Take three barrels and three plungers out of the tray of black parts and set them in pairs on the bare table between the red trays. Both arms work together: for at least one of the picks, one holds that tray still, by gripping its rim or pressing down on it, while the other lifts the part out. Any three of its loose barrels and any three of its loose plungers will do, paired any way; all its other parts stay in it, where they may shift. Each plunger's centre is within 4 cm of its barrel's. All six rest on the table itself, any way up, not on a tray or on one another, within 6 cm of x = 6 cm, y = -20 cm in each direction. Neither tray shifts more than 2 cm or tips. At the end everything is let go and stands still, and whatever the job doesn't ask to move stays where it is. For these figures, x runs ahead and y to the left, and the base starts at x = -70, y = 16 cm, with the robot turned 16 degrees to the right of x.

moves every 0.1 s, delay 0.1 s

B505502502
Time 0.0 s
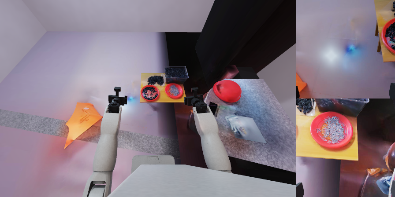C560 R590687359509563577598483502089e584652209 L444685359490563577599516501089e454652208 E500560

L501495503 B509504501
L501495503 B514505500
L501496502 B517507500
L501498501 B518508500
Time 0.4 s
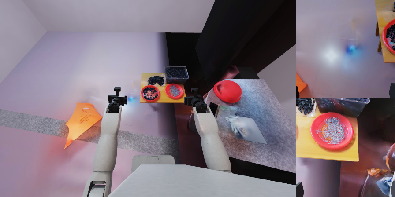C560 R587683358510563577598483501089e578648208 L440680359491563577599516499089e449648209 E500560

B518508500
B518508500
B518508500
B518508500
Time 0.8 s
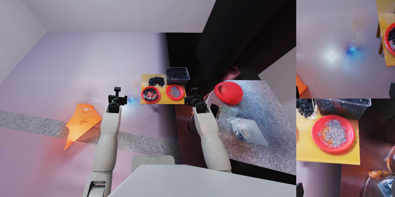C560 R586686360509563577598483503089e580650210 L439683359489563577599516501089e451651209 E500560

B518508500
B518508500
B518508500
B518508500
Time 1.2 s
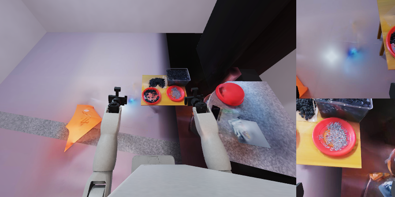C560 R586681358510563577598483501089e577646208 L439679359490563577599516500089e448646209 E500560

B518508500
B518508500
B518508500
B518508500
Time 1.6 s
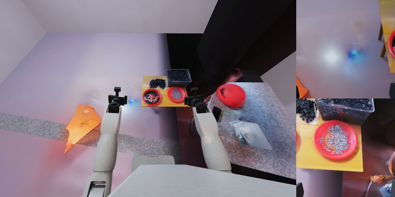C560 R587687359509563577598483503089e582651209 L440684357489563577599516502089e452652207 E500560

B518508500
B518508500
B518508500
B518508500
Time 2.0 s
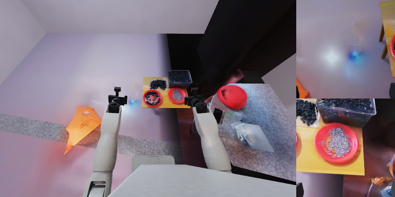C559 R590683363509563577598483502089e583648212 L443681362489563577599516501089e454648212 E500560

B518509500
B518509500
B519509500
B519508500
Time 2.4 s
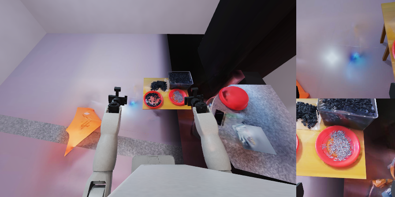C561 R587690359509563577598483503089e581654209 L440687358489563577599516501089e452655208 E500560

B519508500
B518508500
B518508500
B518508500
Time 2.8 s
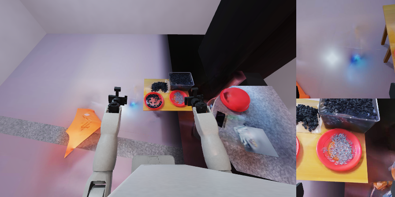C560 R586686365509563577598483503089e581651214 L440684363489563577599516501089e452651213 E500560

B518508500
B518508500
B518508500
B518508500
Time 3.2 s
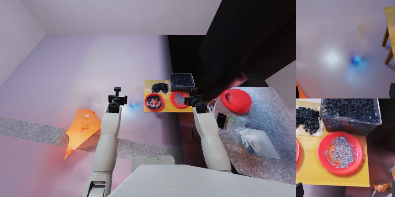C561 R592685356509563577598483502089e585650206 L445682356489563577599516501089e456650205 E500560

B518508500
B518508500
B518508500
B518508500
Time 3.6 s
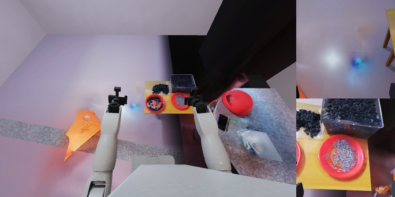C560 R583681357509563577598483502089e576646207 L436679357490563577599516501089e447646206 E500560

B518508500
B518508500
B518508500
B518508500
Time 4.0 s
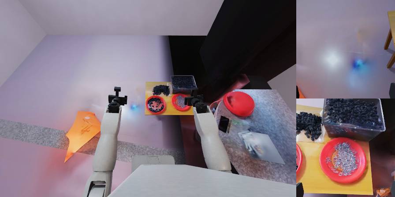C560 R590684355510563577598483502089e582649205 L443682356490563577599516500089e453649205 E500560

B518508500
B518509500
B518509500
B518509500
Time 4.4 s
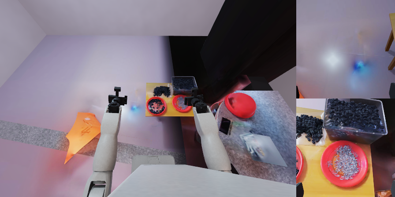C560 R586686361510563577598483502089e580651210 L440684360490563577599516501089e450651210 E500560

B518508500
B518508500
B518508500
B519508500
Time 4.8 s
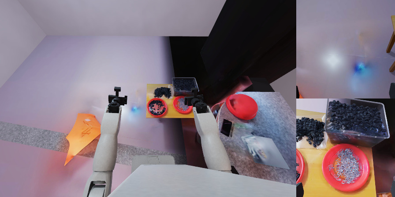C560 R585683360510563577598483502089e578648210 L438681360490563577599516500089e449648210 E500560

B519508500
B519508500
B518508500
B518508500
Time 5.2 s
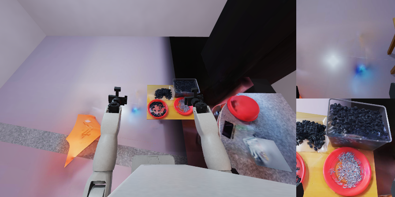C560 R588687360510563577598483502089e581652210 L441685360490563577599516500089e452652210 E500560

B518508500
B518508500
B518508500
B518508500
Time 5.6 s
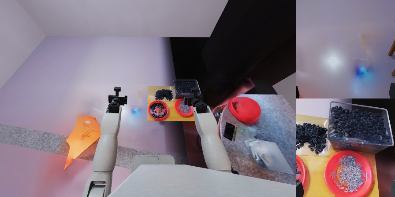C560 R588687361510563577598483502089e581652211 L441684361490563577599516501089e452652211 E500560

B518508500
B518508500
B518508500
B518508500
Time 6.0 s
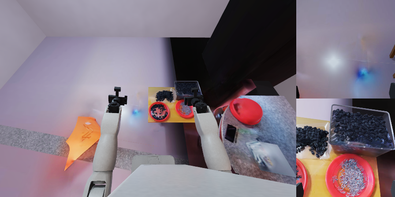C561 R586684359509563577598483502089e579648209 L439681359490563577599516501089e450649208 E500560

B518508500
B518508500
B518509500
B518509500
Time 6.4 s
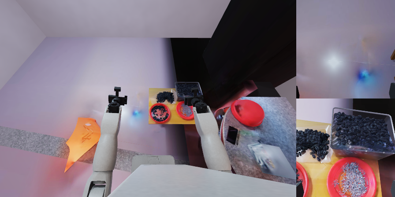C561 R584686359509563577598483503089e577651208 L437684358489563577599516501089e448651207 E500560

B518509500
B518508500
B518508500
B518508500
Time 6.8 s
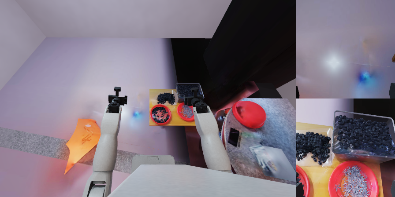C560 R588691364509563577598483503089e581656213 L441688363489563577599516501089e452656212 E500560

B518508500
B518508500
B519508500
B519508500
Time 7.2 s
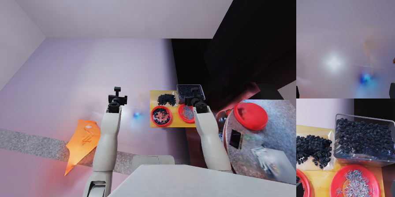C560 R589685359510563577598483502089e582650208 L442682358490563577599516501089e453650208 E500560

B519508500
B518508500
B518508500
B518508500
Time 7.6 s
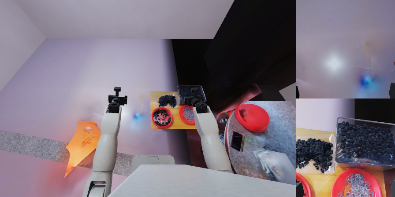C560 R582682364510563577598483502089e575647213 L436680364490563577599516500089e446647214 E500560

B518508500
B518508500
B518508500
B518508500
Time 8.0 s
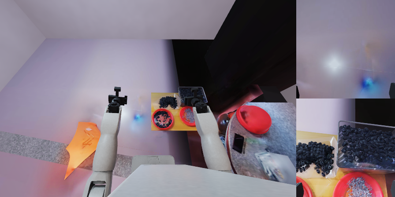C560 R588687360509563577598483502089e581651210 L441684360489563577599516501089e452652209 E500560

B518508500
B518508500
B518509500
B518509500
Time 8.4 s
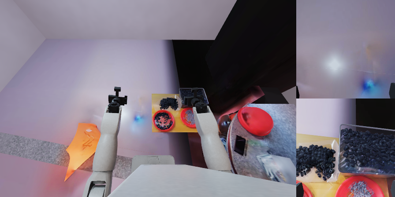C560 R591680363509563577598483502089e585645213 L445678362489563577599516501089e455645212 E500560

B518509500
B518508500
B518508500
B518508500
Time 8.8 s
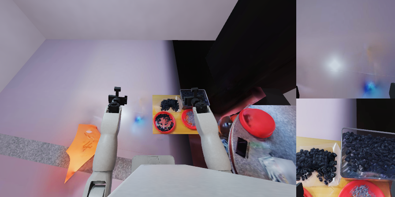C561 R586686359509563577598483503089e580651209 L440684358489563577599516501089e451651208 E500560

B518508500
B518508500
B518508500
B518508500
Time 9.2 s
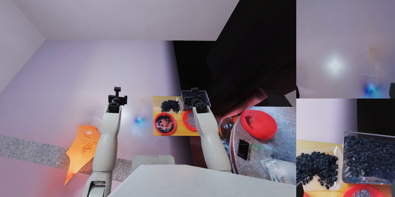C560 R585684360509563577598483502089e578649209 L438682359490563577599516501089e449649209 E500560

B518508500
B518508500
B519508500
B519508500
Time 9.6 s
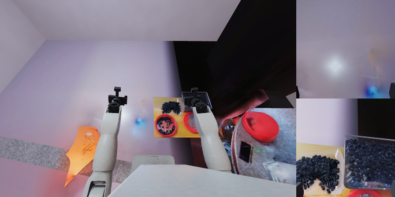C560 R589685358510563577598483501089e580650208 L442683359491563577599516499089e451651209 E500560

B519508500
B518508500
B518508500
B518508500
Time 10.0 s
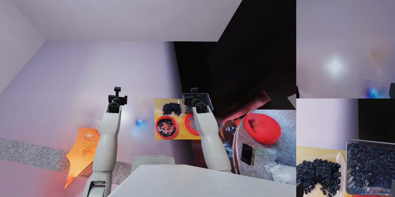C560 R589683364509563577598483503089e583648214 L443680363489563577599516501089e454648213 E500560

B518508500
B518508500
B513507500
B509505500
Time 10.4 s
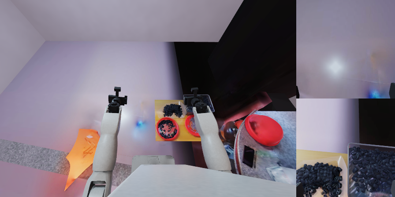C560 R588688357509563577598483503089e582653207 L441686356489563577599516501089e453653206 E500560

B505503500
hold
hold
R500507500e500507500 L500506500e500507500
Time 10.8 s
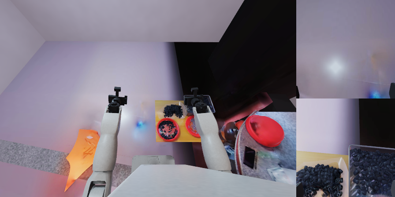C561 R588684359509563577598483502089e581650209 L441682359490563577599516501089e452650208 E500560

R500514500e500514500 L500513500e500514500
R500520500e500520500 L500520500e500520500
R500523500e500523500 L500523500e500523500
R500523500e500523500 L500524500e500523500
R500523500e500523500 L500524500e500523500
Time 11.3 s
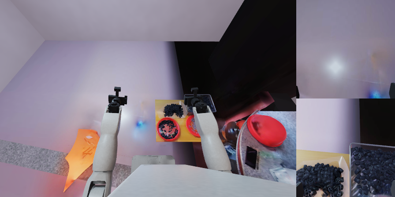C560 R589687358509563577598483503089e582651208 L442684358489563577599516501089e453652207 E500560

R500523500e500523500 L500523500e500523500
R500523500e500523500 L500523500e500523500
R500524500e500524500 L500523500e500524500
R500524500e500524500 L500523500e500524500
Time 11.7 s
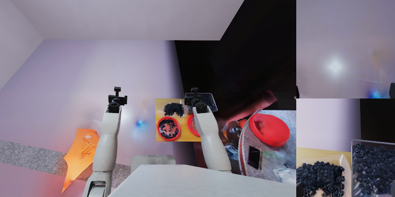C561 R588688357510563577598483501089e580653206 L441686358490563577599516500089e451653207 E500560

R500523500e500524500 L500524500e500524500
R500517500e500517500 L500518500e500517500
R500511500e500511500 L500511500e500511500
R500506500e500507500 L500506500e500507500
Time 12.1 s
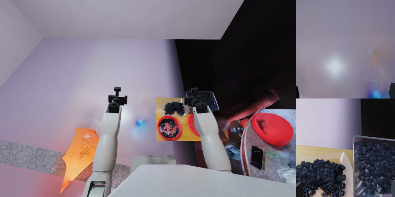C561 R588688357510564577598483501089e580653207 L441685358490563577599516500089e451653208 E500560

R500505500e500506500 L500505500e500506500
R500505500e500507500 L500505500e500507500
R500505500e500508500 L500506500e499508500
R500506500e500507500 L500506500e499507500
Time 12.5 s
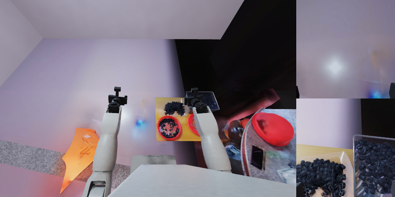C561 R588689357510564577598483501089e580653207 L441685358490562578599516500089e451653208 E500560

R499505500e500506500 L500506499e500506500
R499504500e500506500 L500505499e500506500
R500504500e500507500 L500505500e500507500
R500505500e500508500 L500505500e500508500
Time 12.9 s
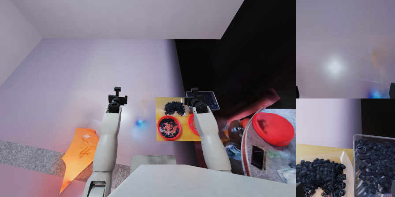C561 R588688357510564577598483501089e580653207 L442685358490562578599516500089e451653208 E500560

R500506500e500508500 L500506500e500508500
R500505500e500506500 L499506500e500506500
R499505500e500506500 L499505500e500506500
R499504500e500506500 L500503500e500506500
